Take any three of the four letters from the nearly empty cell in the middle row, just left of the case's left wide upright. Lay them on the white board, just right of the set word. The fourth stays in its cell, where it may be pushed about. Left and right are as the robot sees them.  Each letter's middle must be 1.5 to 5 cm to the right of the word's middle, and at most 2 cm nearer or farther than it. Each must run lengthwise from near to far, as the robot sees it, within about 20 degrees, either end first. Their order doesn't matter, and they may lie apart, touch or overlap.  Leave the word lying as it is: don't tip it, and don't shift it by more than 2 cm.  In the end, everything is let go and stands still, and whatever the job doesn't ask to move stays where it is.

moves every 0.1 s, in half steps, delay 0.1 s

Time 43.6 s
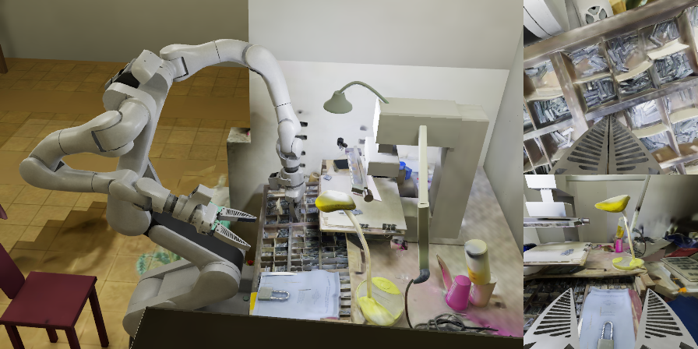C535 R496763557592536488487500401119e338722598 L540834659513599498540496592000e501673685

L499498508
L500498504
L502498504
L502498504
L502498504
L502498504
L502498504
hold
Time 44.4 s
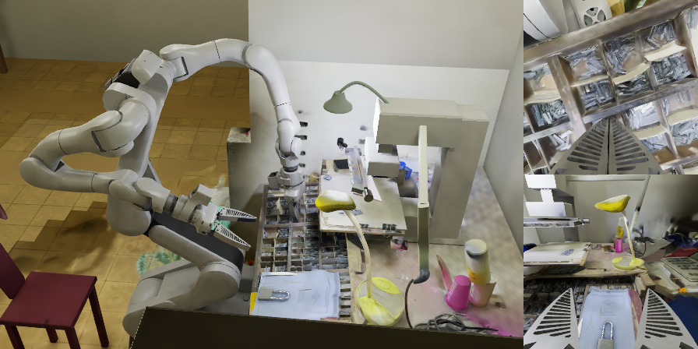C535 R496763557592536488487500401119e338722598 L539834660513599498541496591000e501673686

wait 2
L500506500500496500500
L500512500500490500500
L498512500500492500500
L498508498
L498506498
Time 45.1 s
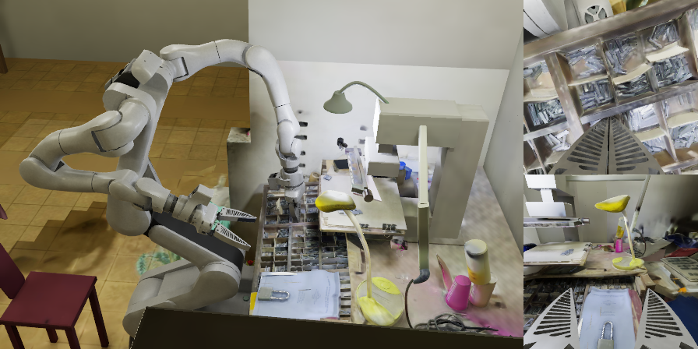C535 R496763557592536488487500401119e338722598 L540835660514599499538496593000e501674686

L500504498
L502504498498496500500
L502502496498494500500
L501502494498490500500
L501502494498486500500
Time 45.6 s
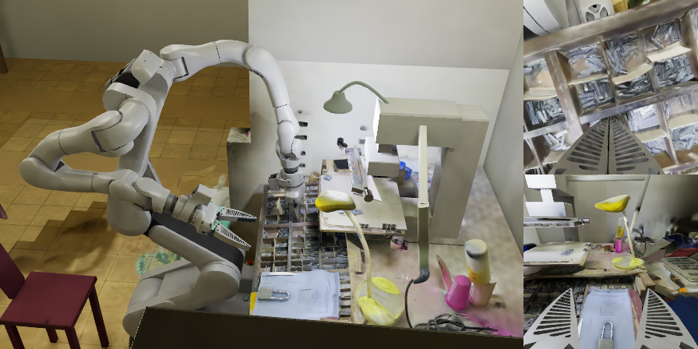C535 R496763557592536488487500401119e338722598 L540836660514599499535496593000e501674687

L502502498498484500500
L502502498496482500500
L502502498496480502500
L500502500498480502500
L500502500498482500500
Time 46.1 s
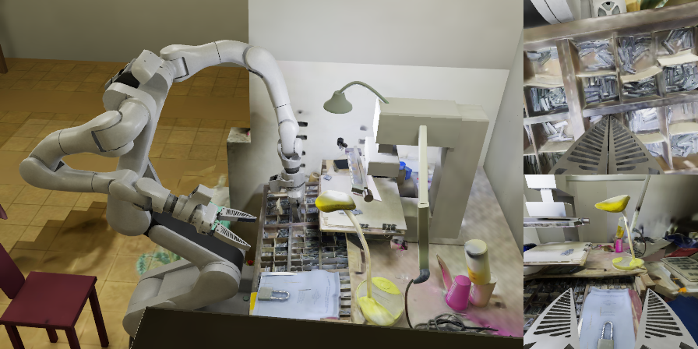C535 R496763557592536488487500401119e338722598 L541836660514599498522499598000e501675688

L500502498498482500500
L498502498496480502500
L498502498496480502500
L500502500498480500500
L502502498498482500500
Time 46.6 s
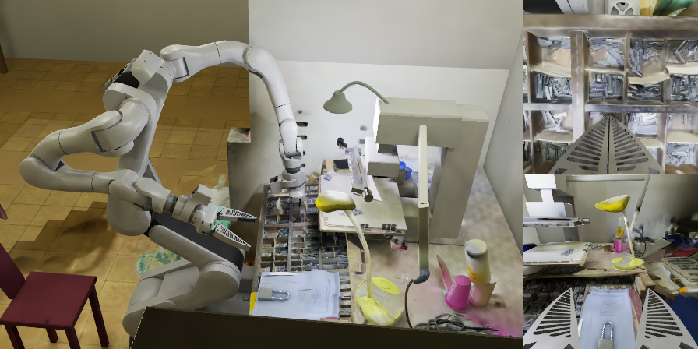C535 R496763557592536488487500401119e338722598 L542835660514599499506501600000e501676691

L498502496496482502500
L498502498496480502500
L502502500498480500500
L500502498498482500500
L498504496496482502500
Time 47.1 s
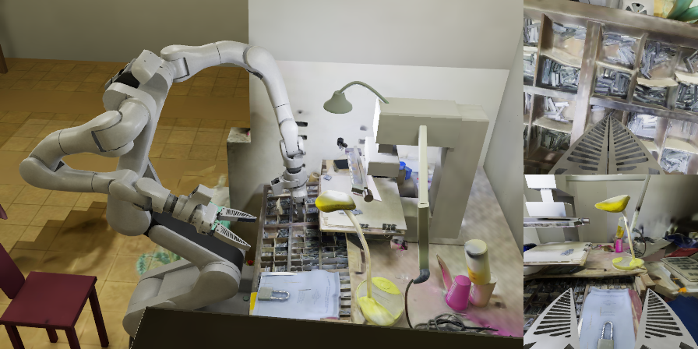C535 R496763557592536488487500401119e338722598 L543835660514599499490503599000e501677693

L498504498496480502500
L498502500498484500500
L496502500500488500500
L494502501500490502500
L494502499498494502500
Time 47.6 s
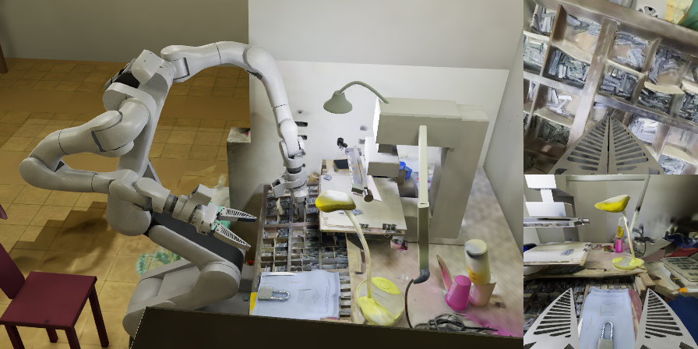C535 R496763557592536488487500401119e338722598 L544835660515599499477505597000e501677694

L496502498
L496500496
L494494497500502502500
L494490497500506502500
L491488495502520502500
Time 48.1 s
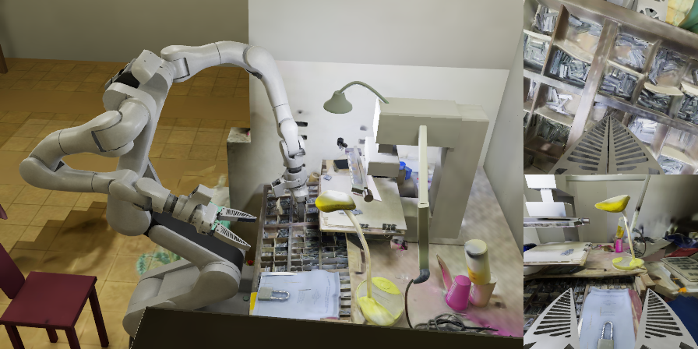C535 R496763557592536488487500401119e338722598 L543835660514599499477505597000e501677694

L492490497504532500500
L493494493504536500516
L495496491506536501516
L497500492504530502510
L497504494504524500500
